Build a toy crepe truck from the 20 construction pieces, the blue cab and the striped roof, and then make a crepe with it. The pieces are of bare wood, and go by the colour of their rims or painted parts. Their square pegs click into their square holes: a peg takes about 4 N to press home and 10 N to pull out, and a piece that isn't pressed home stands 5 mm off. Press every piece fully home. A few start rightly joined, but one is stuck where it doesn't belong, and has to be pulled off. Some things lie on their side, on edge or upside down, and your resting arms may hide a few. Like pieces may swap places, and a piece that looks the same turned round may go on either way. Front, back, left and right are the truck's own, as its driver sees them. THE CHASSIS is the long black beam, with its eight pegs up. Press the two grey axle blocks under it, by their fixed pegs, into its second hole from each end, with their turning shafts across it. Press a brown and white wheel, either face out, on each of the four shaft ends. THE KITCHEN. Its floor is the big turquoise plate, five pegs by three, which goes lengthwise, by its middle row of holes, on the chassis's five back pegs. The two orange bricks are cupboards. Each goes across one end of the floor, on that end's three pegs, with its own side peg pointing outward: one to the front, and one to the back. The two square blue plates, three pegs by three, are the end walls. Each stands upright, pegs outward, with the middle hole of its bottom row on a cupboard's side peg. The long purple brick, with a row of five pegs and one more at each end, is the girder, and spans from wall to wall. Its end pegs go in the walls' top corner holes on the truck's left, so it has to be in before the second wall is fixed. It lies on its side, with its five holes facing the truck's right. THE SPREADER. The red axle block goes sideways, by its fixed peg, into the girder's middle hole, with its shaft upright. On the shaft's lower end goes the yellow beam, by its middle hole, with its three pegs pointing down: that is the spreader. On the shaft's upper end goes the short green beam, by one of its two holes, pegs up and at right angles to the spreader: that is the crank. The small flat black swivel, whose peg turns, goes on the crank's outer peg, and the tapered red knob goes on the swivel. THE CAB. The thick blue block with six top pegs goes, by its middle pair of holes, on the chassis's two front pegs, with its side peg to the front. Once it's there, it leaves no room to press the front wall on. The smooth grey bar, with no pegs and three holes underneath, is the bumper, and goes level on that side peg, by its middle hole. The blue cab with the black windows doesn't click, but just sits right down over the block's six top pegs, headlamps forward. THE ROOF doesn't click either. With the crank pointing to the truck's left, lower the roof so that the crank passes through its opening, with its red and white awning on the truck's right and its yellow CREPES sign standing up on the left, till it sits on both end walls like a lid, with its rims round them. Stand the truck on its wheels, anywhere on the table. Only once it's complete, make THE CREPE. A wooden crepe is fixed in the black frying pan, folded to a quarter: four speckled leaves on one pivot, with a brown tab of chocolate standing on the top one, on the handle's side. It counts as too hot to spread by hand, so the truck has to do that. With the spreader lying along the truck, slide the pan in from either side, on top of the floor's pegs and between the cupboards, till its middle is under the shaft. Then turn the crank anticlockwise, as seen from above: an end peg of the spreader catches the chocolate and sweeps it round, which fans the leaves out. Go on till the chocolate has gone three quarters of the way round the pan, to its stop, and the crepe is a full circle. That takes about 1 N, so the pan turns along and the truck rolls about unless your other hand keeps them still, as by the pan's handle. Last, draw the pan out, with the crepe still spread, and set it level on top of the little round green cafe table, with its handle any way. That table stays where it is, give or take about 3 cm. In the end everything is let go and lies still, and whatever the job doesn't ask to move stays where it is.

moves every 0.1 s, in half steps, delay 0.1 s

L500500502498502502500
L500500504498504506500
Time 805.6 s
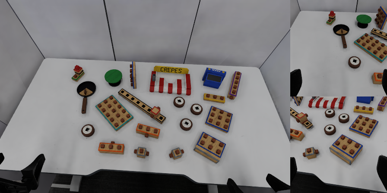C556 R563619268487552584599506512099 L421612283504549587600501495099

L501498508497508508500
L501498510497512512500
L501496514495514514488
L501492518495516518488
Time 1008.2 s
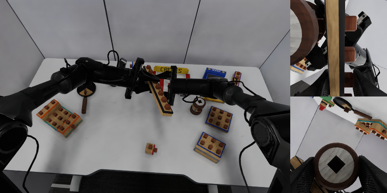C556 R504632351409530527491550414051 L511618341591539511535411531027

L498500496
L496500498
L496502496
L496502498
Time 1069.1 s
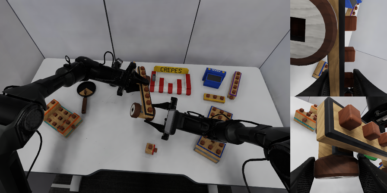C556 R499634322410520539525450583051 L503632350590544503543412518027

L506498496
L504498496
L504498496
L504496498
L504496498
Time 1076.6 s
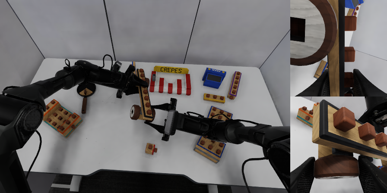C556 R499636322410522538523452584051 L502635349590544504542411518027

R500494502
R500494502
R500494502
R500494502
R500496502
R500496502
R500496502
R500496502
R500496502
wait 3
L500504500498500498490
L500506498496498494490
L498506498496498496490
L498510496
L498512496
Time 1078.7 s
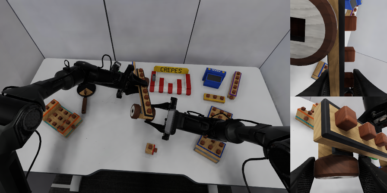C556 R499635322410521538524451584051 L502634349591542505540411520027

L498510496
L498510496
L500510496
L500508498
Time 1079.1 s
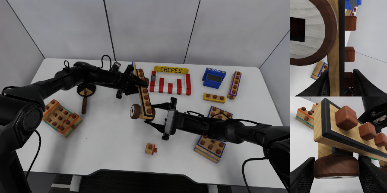C556 R499635322410521538523451584051 L502634349591541505540411521027

L500508498
L500508498
L500506498
L500506498
L500506498
L500506498
L500506498
L500506498
L500506498
L500506498
L500506498
R500492504500502504490 L502514496502504504490
R500484506503504508490 L502522494503506508490
R501478508503504510490 L497526492505502512490
R501472512505504512490 L493530492509500513490
R501472512505504510490 L490528497509500513490
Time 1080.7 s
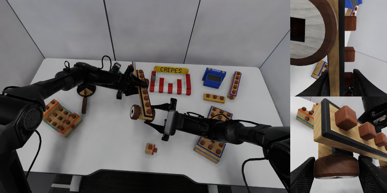C556 R499636322410521538524452584051 L502635349591542505540411521027

R503472514507504510490 L488522499509500511490
R503470514507504510490 L490524499507506510490
R503470514507504510490 L492526499503512508490
R503470514507504510490 L492526497503512508490
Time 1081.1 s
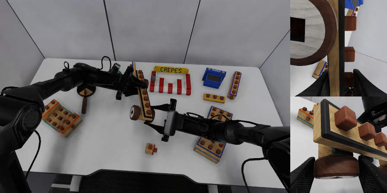C556 R498636321410521538524452584051 L501635348591542505540411521027

R503470514507504510490 L490528497503510510490
R503474512507502508490 L492528495505506510490
R503478510507502508490 L493532490507504512490
R502486506504500504490 L493528492507502510490
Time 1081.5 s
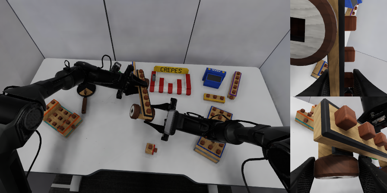C556 R498635322410520539526452584051 L502635349591541504540411521027

R502494504504500500490 L496520494507502508490
R500502502502498498490 L498516494506502506490
R500508498500498496490 L500514496504502504490
R500512498 L500512496
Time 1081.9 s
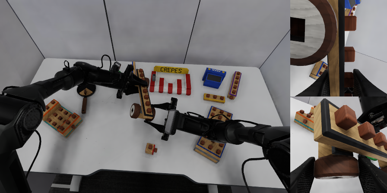C556 R499635322410519539526452584051 L502634349591540505538410521027

R498510498 L500512496504502506490
R498510496 L500514496504502506490
R498510496 L498516494502502506490
R498510496 L498516494502502506490
R498510496 L498516494502502506490
R498510496 L498516494502502506490
R498510498 L500514494502502506490
R498510498 L500514494502502506490
R498508498 L498516494502502506490
R498508498 L498516494502502506490
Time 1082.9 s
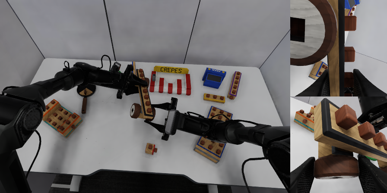C556 R499635322410518539526451584051 L502634349592540505538410522027

R500506498 L500514494504502506490
R500506498 L500514494504502506490
R500506500 L500512496504502506490
R500504500 L500512496504502506490
L500512496504502506490
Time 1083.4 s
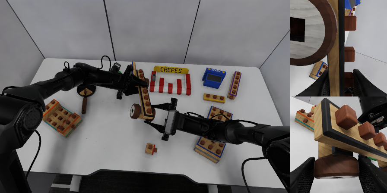C556 R499635322410519538525451584051 L502635349592540505538410522027

L500512496504502506490
L500512496504502506490
L500510496504502506490
L498510496504502506490
L498510496502502506490
L500512496502502506490
L500510496502502506490
R502496502494498498490 L498512496505504508490
R502492506490496499490 L496512498505504510490
R502492506490496501490 L498512498505504508490
R504490504486496503490 L496512498505504508490
R506492504484494501490 L496516498505504508490
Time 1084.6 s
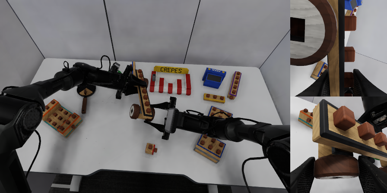C556 R498635322409522535522454586051 L501635349591541506539411522027

R504492504480492501490 L496516496505504508490
R504494504478492502490 L496516496505506508490
R504496504476492502490 L496518494507506508490
R504498504476492500490 L498518494507506508490
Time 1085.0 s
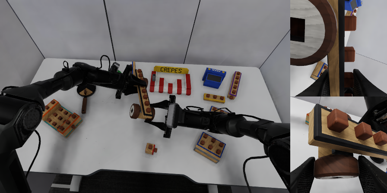C556 R498635322407525528518464591051 L501635350591541506539411522027

R504498504474492500490 L497520492505506508490
R504500502472492500490 L497520492505506508490
R504500502472492502490 L497520492507506508490
R504502502470492502490 L497520492507506508490
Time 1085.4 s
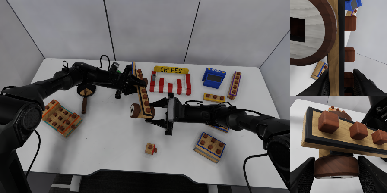C556 R498634322406528519511473596051 L500635350591541506539411523027

R504504502472492500490 L498520494507506508490
R504504502474494500490 L498518494507506508490
R504506502482498499490 L500514496506506506490
R504510500486502499490 L502512496506504504490
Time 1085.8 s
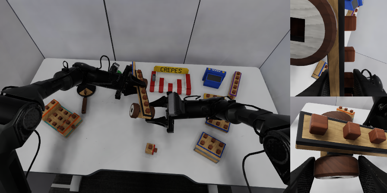C556 R498634322405530510505484599051 L500635349591541505539411522027

R504510502492504499490 L502512498506504504490
R504510502492504499490 L500512498506504504490
R504510504494504498490 L500512500506504504490
R504510504494504498490 L500512500506504506490
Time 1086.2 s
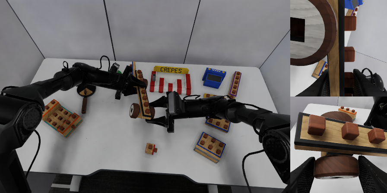C556 R498634322405530509505486599051 L500636349591541505539411522027

R504510504494504498490 L500510500506502506490
R504508504494504498490 L500510500506502504490
R504508504494504498490 L500510500506502504490
R504508504496504498490 L500510500506502506490
R504508504 L500510500506502506490
R504506504 L500510500506502504490
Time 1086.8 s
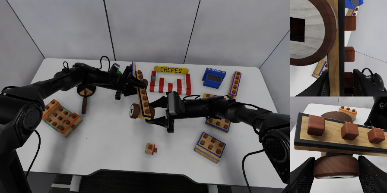C556 R498634322405530508505487599051 L500636349591541505539411522027

R504506504 L500510500506502504490
R504506504 L500510500506502506490
R504506504 L500508502506502506490
R504506504 L500508502506502506490
R504504504 L500508502506502506490
R502504504 L500508502506502506490
R502504504 L500508502506502504490
R502504504 L498506502506502504490
R502502504 L498506502506502506490
L498506502506502506490
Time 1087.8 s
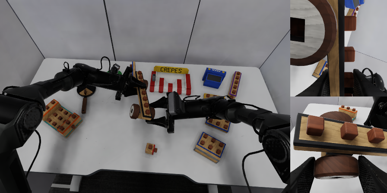C556 R498635322405531509505488599051 L501636349591541504539411523027

L498506502506502504490
L498504502506502504490
L498504502506502504490
L498504502506502504490
L498504502506502504490
L498504502506502504490
L498504502506502504490
L498504502506502504490
R501482508500504506490 L496524494511510511490
R499462514501508514490 L493546486515516517490
R500446522503510518490 L487564483518520525490
R498428528506512524490 L479580482518522531490
R498428528510508521490 L479576482518520529490
R500428526509508519490 L481574481516520527490
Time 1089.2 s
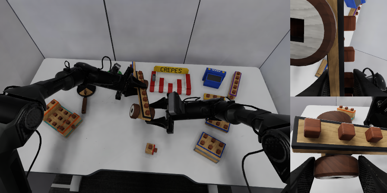C556 R498635322405530510508492599051 L501637349590543503542411520027

R501446520509504513490 L487556483513516517490
R503458514509502509490 L491540487511514513490
R503466510508500505490 L495532488511512509490
R503466512509500507490 L495534488511510509490
R503472510508500505490 L497528490509510507490
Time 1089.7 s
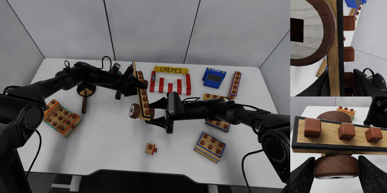C556 R498635322405529511509492599051 L501637349590544503542412520027

R502478506508498503490 L497520492508508505490
R502480506508498501490 L500516494506506504490
R502484504508496499490 L501512492506506502490
R500488502506496500490 L502506494506504502490
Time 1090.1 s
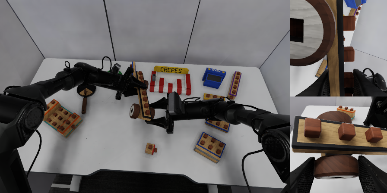C556 R498636322405530510508492599051 L501637349590543503542411520027

R500492500506496498490 L504500494504504500490
R500496498506496498490 L504498496
R500496500506496498490 L504498496
R500494500506496498490 L504498496
R500494500506496498490 L504498496
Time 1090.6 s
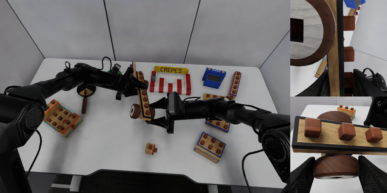C556 R499636322405530510508492599051 L501637349590543504541411520027

R500494500506496498490 L504498496
R500494498506496498490 L504498496
R500494500508496499490 L504498496
R500494500506498500490 L504498496
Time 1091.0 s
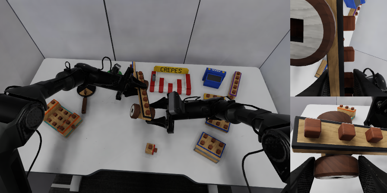C556 R499636322405530510507492599051 L501637349590542504541411520027

R500496498506498500490 L504498494
R498496498 L504498494
R498496498 L504498494
L504498494
L504498494
L504498494
L502498494
R500498498502498500517 L502500494
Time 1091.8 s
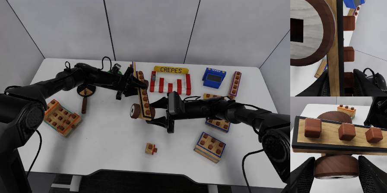C556 R499636322405531510507491599051 L501637349591542504541411520027

R500496498502498500517 L502500494
R498498498502498500515 L504500494
R489512487494496500500 L510484497
R484532473486494497500 L517462507497494488490
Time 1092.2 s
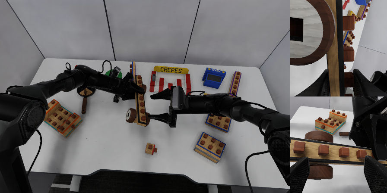C556 R501630326405527515511482598067 L498643347588548500548413515027

R488540471486492495500 L515454511497492486490
R490538475486494495500 L511458511497492488490
R505526482490496495500 L509466507499494492490
R515514487496496496500 L506472506500496494490
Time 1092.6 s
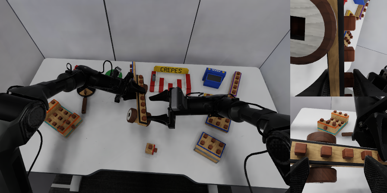C556 R500631325405528514510486599067 L500642347589546501546412516027

R527502492 L506478506498496494490
R538492495502500498500 L504486504
R536474505508508499500
R536456519514516501500 L496510496
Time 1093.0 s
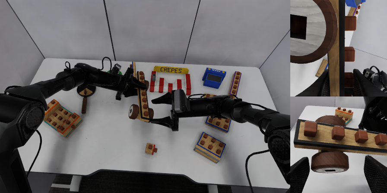C556 R503632323405529511508488599067 L501637348591542503541411519027

R525440534522524500500 L498508496504502506490
R518432547526530502500 L500502496509502507490
R516424555528538502480 L502496496511500509490
R516418557528540502480 L504494498513498511490
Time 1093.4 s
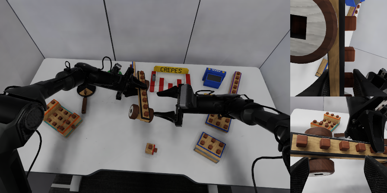C556 R506624327407526524519480596063 L501636348590543503542411518027

R513436543522532502490 L502500500509498509490
R517434539520532502500 L502498500511498511490
R523428536520536502500 L502496500511496513490
R522436532518532503500 L502496502511496513490
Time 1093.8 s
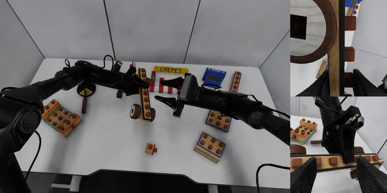C556 R508613334412521543536470588048 L503634348589546506545411512027

R528428528518534505500 L504488502515494515490
R534424526518538505500 L506482504519494517490
R532432522514534505500 L504484504517494515490
R540428519513536507500 L506482504519494515490
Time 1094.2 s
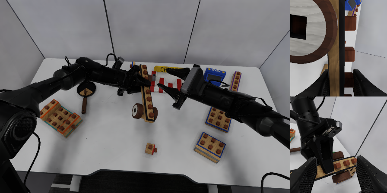C556 R511602338420514559551463578048 L504630347586550510550413506027

R545424515511538507500 L507478508521494516490
R543436511508534505500 L505480510519494517490
R551440516505538508500 L505478510521492514490
R560444522499544510500 L505478512521492514490
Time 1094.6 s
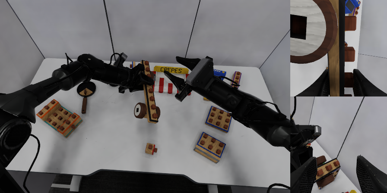C556 R517591340431507572565462565048 L506625346582554515555417499027

R568454527491548513500 L503478512521492512490
R572462527485550515500 L501480514519492513490
R568474521479546516500 L499482516517492511490
R563480513475542516500 L499482516517492509490
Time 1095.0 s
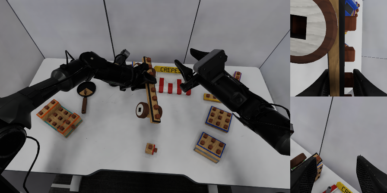C556 R526586344451508587582470549048 L508622346579557520560420493027

R552490500469536516500 L499488516513494507490
R543498489467530519500 L497494516510494505490
R528506476461522519500 L495498518508494503490
R517512465459516521500 L493498519508494501490
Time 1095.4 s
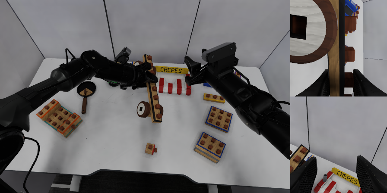C556 R534587344467520592592486536048 L508620346578559523562422491027

R503520456455510519500 L493498517508496501490
R492526450455502519500 L493500517508496503490
R486538453455498517500 L495500514506496502490
R485550457455496513500 L495500510
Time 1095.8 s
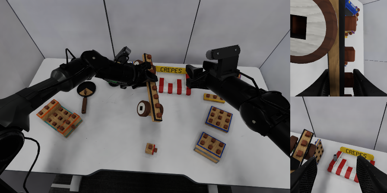C556 R534593338469540586595506531048 L508620347577559525562422491027

R481554457455494511500 L496500506
R479556455455492511500
R472554454453490514500
R466554450453488514500
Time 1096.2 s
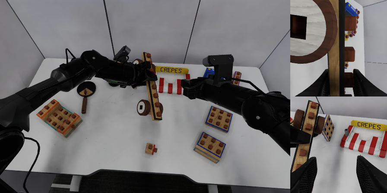C556 R531602331463557573593522531048 L508620348577558526562423490027

R464546449455486515500
R462540445455484517500
R460528445459482519500
R460518447463480519500
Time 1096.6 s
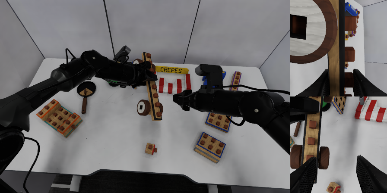C556 R525611322452570554588538529048 L508620348577558526562423489027

R471506464477486512500
R476502470483486511500
R476502474485488511500
R480500479487490509500
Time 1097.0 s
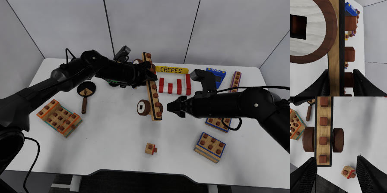C556 R519613316443572540582549528048 L508620348577558526562423489027

R481504485488492507500
R481506489492492505500
R481506491494492504500
R483504491496492504500
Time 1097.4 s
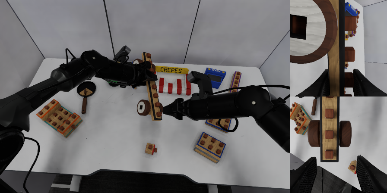C556 R517614314440572534580554527048 L508620348577558526562423489027

R483506493496494502500
R484510495496494502500
R484512495496494502500
R486510499
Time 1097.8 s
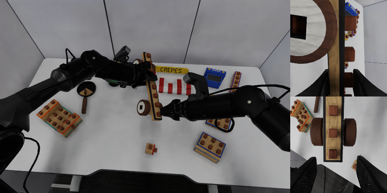C556 R514616313438572532578556528048 L508620348577558526562423489027

R492506499
R496502500
hold
hold
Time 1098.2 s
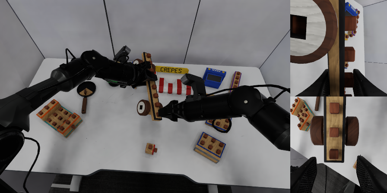C556 R513617313437572530578556528048 L508620348577558526562423490027

R492502499502502502500
R486506495502508504500
R478516502500506502500
R476518506
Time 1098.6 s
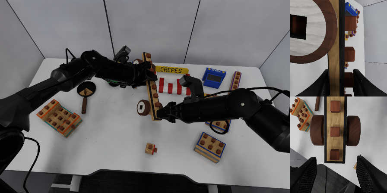C556 R512618313437571531578557527048 L508620348577558526562423490027

R479514512
R483516511
R485514509
R486514507
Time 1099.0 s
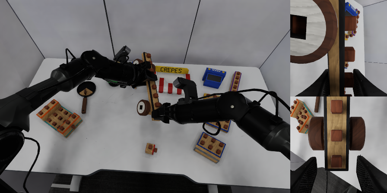C556 R508621314437571532578557526048 L508620348577558526562423490027

R488512507
R488512507
R488512505
R492508503502500500460
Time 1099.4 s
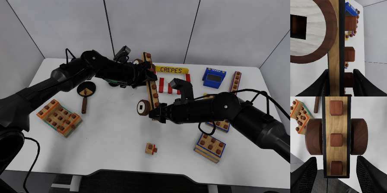C556 R506623315437571532578557526048 L508620348577558526562423490027

R496504502502500500460
R498500502502500500467
R500500500500500500470
R500500500500500500470
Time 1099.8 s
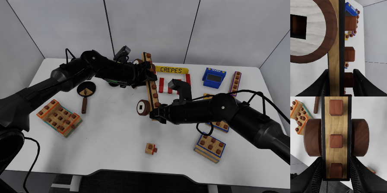C556 R506624315437571532578557526031 L508620348577558526563423489027

R500500502500500500470
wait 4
L500498500500500500517
L500498500500500500517
L500498500500500500514
R500494500
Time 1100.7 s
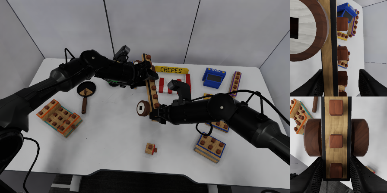C556 R505625315438572532578557525031 L508619348577558527562422489042

R500492500
R500492500
R500492500
R500492498 L494498498
R500492500 L486492495
R502498500504496498490 L475484490
R504502502504494496490 L465480487
R504508502504492494490 L452478482500500506500
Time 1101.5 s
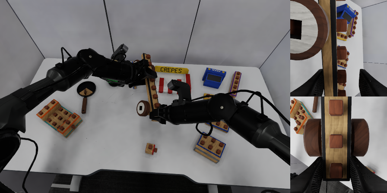C556 R505625315438571532578557526031 L506617347577558527562422489042

R506512502503490492490 L442480476501498510500
R510518503503488488490 L429490469503496518500
R515522507505486486490 L419500466504494522500
R513520509503488488490 L430510471504494522500
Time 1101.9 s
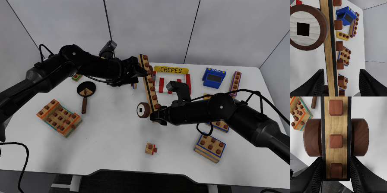C556 R506626315439573530579553532031 L496612344574560530565425489042

R515522509505486488490 L426516471504494524500
R515524509505484486490 L421520468506492526500
R517526511505482484490 L413522466506490530500
R521530510507478481490 L411520465506490530500
